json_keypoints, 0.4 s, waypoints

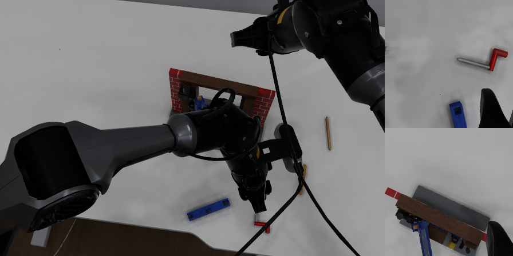R 411 -81 332, 46 20 -87, 32 -95 -5, 15. L 223 -110 126, -13 -31 -94, -93 -29 22, 30. Camera 5 -17 886, 39 5 -92, 13 -99 0
{"right": {"points": [355.7, -105.2, 435.8, 405.0, -64.2, 332.9, 416.2, -97.1, 331.1]}, "left": {"points": [238.2, -72.1, 239.2, 199.8, -116.8, 131.7, 246.1, -102.2, 120.7]}}

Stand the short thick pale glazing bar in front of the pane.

{"right": {"points": [355.6, -105.3, 435.8, 404.8, -64.6, 332.8, 415.9, -97.1, 331.0]}, "left": {"points": [239.2, -103.8, 220.9, 211.0, -127.4, 104.0, 259.8, -134.0, 104.0]}}
